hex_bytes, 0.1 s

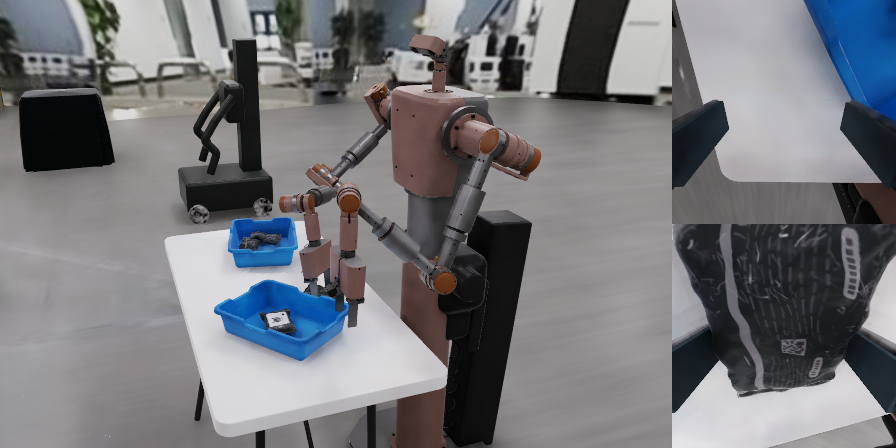R -42 851 1699, 14 98 -11, 44 4 90, 78. L 25 733 1351, -3 100 -1, -35 0 94, 78. Camera 868, 0 34 94, 100 0 0

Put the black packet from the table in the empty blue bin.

7E380B81180080080015080080080080080080002E
